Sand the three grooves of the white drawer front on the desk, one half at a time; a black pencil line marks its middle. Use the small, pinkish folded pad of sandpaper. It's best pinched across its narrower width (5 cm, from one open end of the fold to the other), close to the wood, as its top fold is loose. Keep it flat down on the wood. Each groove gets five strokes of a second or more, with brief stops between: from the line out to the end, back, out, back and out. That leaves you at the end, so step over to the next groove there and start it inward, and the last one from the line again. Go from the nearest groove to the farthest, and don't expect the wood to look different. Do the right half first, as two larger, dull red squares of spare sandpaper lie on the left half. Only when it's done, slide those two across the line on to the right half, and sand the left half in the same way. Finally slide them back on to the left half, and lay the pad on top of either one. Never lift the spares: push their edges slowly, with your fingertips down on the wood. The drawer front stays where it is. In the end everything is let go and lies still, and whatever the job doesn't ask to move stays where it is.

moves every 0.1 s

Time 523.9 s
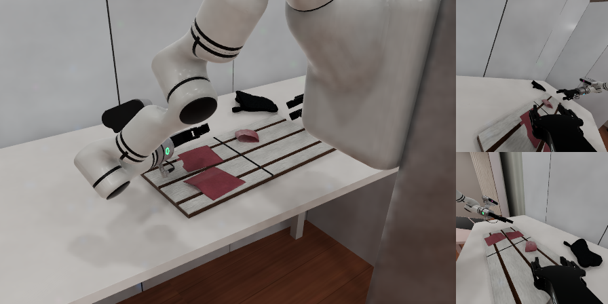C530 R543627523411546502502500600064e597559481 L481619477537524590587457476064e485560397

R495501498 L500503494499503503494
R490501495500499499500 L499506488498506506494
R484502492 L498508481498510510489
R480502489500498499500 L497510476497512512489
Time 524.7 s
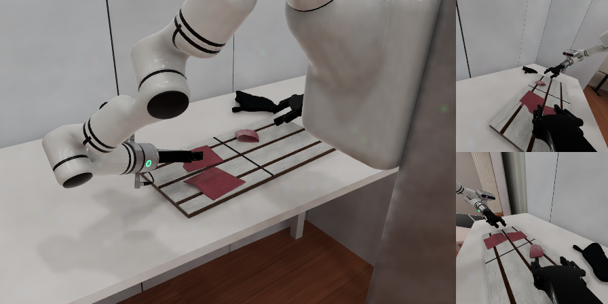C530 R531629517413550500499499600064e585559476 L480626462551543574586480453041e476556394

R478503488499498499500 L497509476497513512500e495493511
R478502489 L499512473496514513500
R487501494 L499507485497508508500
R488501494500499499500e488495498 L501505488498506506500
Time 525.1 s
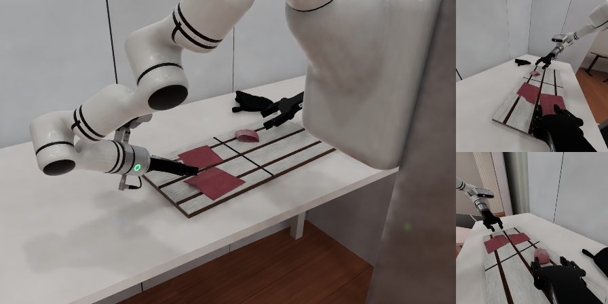C530 R525629514414551498498500600064e580559474 L479629453554554565580490441040e476554397

R488502495e486494498 L502506486498508507500
R485501492 L501507485498508507500
R492501496 L501504493499505504500
R493500497500499499500 L501504493499504504500e500496509
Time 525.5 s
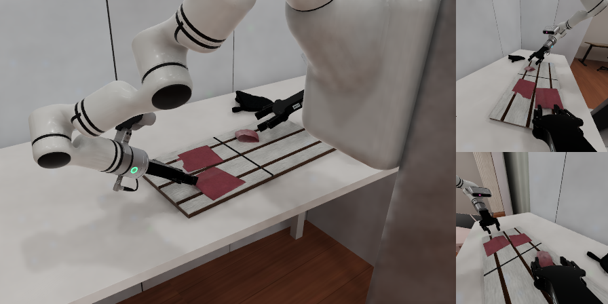C530 R521630512414552498498501600064e576557473 L479632449555559559575496434040e477555399

R493501497 L500504492499504504500e501496511
R492500497501498499500 L502504491497505504500
R494501497 L500502494499504503500
R495500498 L501502495499504502500
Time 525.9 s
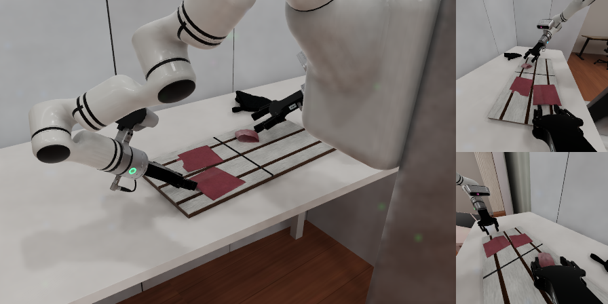C530 R518630511415552497496500600064e574555474 L479633446555563555571498430040e478554402

R496501498 L500503495499503503500
R495500498 L499503495500502503500
R495501498 L502502495500503502500
R497500499 L501502496
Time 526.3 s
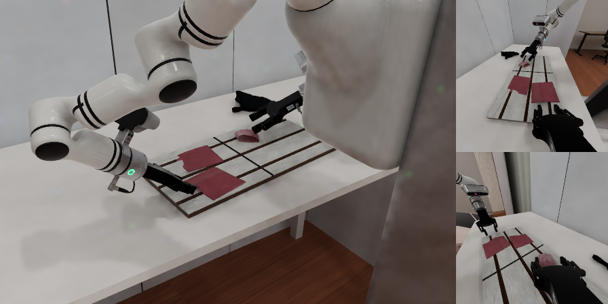C530 R517630510415552497496500600064e572554474 L479634444555565553569500428040e478554402

L501501498
hold
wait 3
R496504499
R493509499
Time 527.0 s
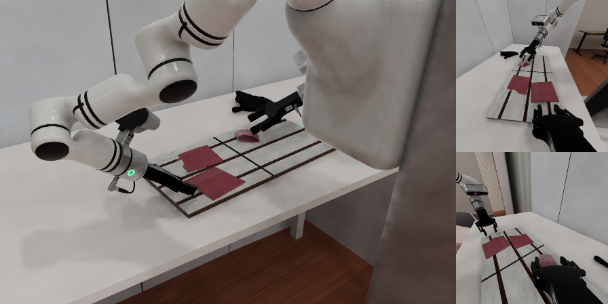C530 R515631510415552496496500600064e572554474 L479634444555565552569500427040e478554403

R494510500
R497509502
R498507503e500496507
R500504502e498495507
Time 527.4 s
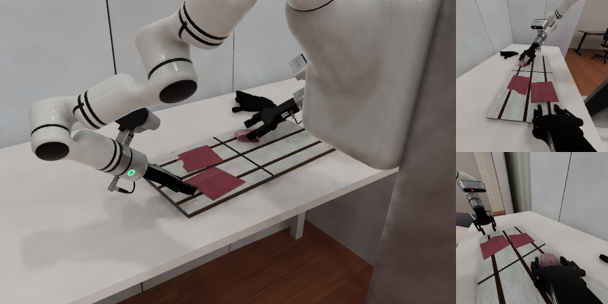C530 R514635509415552496496501600064e574554476 L479634444555565552569500427040e478554403

R499502503
R497503503
R497504502
R499505502
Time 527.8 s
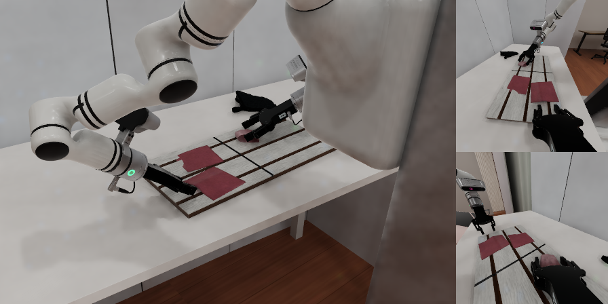C530 R512636509415552496496500600064e574554477 L479634444555565552569500427040e478554403

R499505502
R501503502e499497504
R502501502e497496504
R501500503
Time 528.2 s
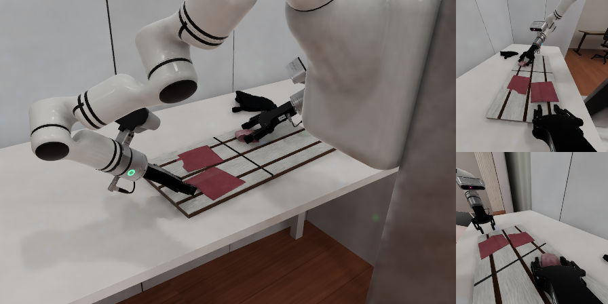C530 R512637509415552496496500600064e575553478 L479634444555565552569500427040e478554403

R501500503
R501500503
R501500502
hold
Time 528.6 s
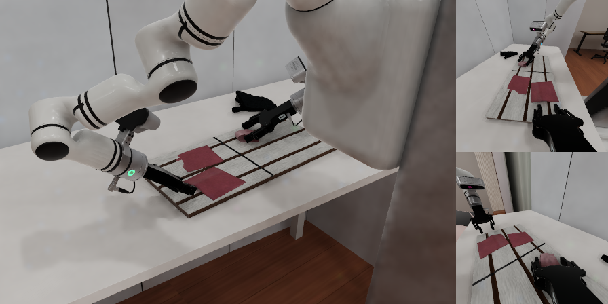C530 R512637510415552497496500600064e575553478 L479634444555565552569500427040e478554403

hold
hold
R500500500500501499494
R500500500500501499494
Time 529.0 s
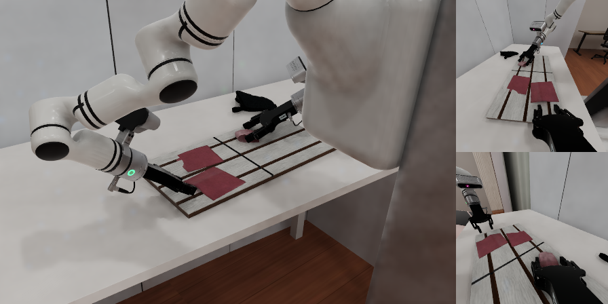C530 R513637510415553498497500600061e574553478 L479634444555565552569500427040e478554403

R497499497500499500488
R499499498500500500488
R501500500500500500488
R500500500500500500488
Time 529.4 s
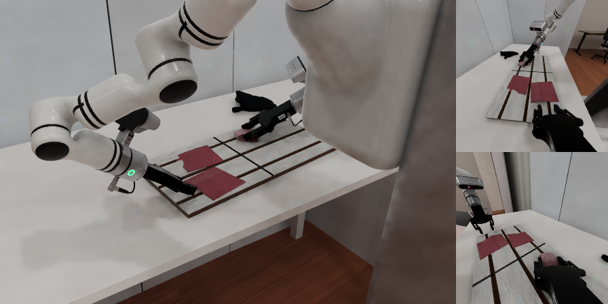C530 R512637510415553497496500600048e574553478 L479634444555565552569500427040e478554403

R500500500500500500488
R501501501500500499494
R500500500500500500494
R500500500500500500494
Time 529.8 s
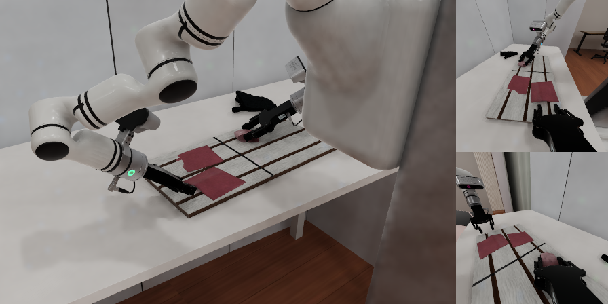C530 R512637510415553497496500600048e573552477 L479634444555565552569500427040e478554403

R500500500500500500504
hold
R501493496500501500500
R502487492500502500500
R501488477500504501500
R504493467500506501500
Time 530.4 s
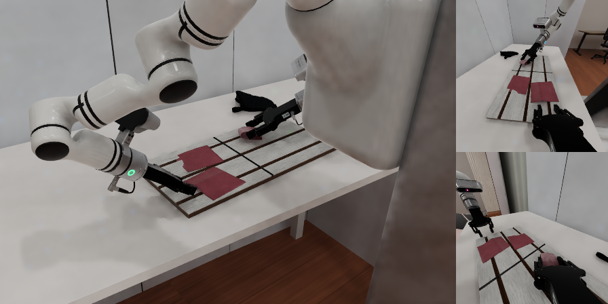C530 R514634507415553503503499600048e567550475 L479634444555565552569500427040e478554403

R505497461499504499500
R505497466500505500500
R507498467500506500500
R508499468500507500500
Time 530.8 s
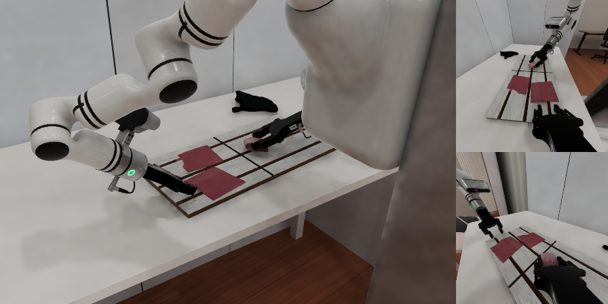C530 R517633490416553511513500599048e561544474 L479634444555565552569500427040e478554403

R507499471500507500500
R507499476500506500500
R506500481500504500500
R504501490
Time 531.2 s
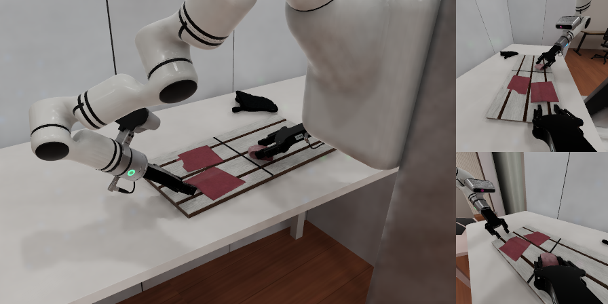C530 R520633481417553517520500598048e561545474 L479634444555565552569500427040e478554403

R504503492499502500500
R503504490500503500500e510504509
R503505490e512505511
R504505496500502500500
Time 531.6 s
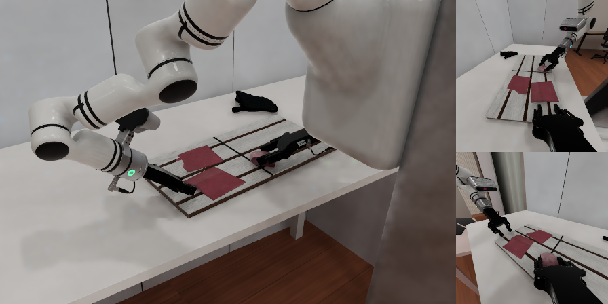C530 R521635477417553519522500597048e564546476 L479634444555565552569500427040e478554403

R503504498500502500500
R502503495
R501502494500501500500e512504510
R500502495e515503514
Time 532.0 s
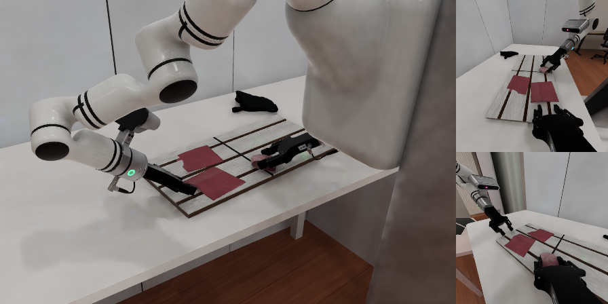C530 R521636474418553520523500597048e567548477 L479634444555565552569500427040e478554403

R503504502
R502505504
R500503501
Re507501506
